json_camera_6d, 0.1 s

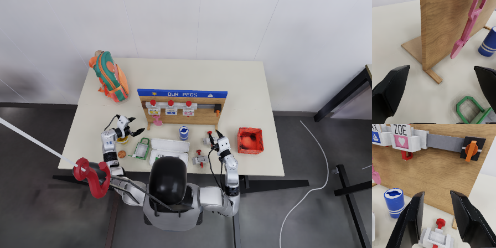R 133 45 986, -41 -79 46, 91 -40 12, 31. L -253 1 1081, 72 -37 59, 66 62 -42, 81. Camera 1069, 1 -46 -89
{"right": {"position": [0.133, 0.045, 0.986], "rotation": [-0.095, -0.469, -0.878, 0.908, -0.402, 0.116], "gripper": 0.031}, "left": {"position": [-0.253, 0.001, 1.081], "rotation": [0.214, -0.689, -0.692, 0.661, 0.624, -0.417], "gripper": 0.081}}

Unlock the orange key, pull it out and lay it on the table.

{"right": {"position": [0.139, 0.035, 0.969], "rotation": [-0.053, -0.336, -0.941, 0.954, -0.297, 0.052], "gripper": 0.031}, "left": {"position": [-0.253, 0.001, 1.081], "rotation": [0.214, -0.689, -0.692, 0.661, 0.624, -0.417], "gripper": 0.081}}
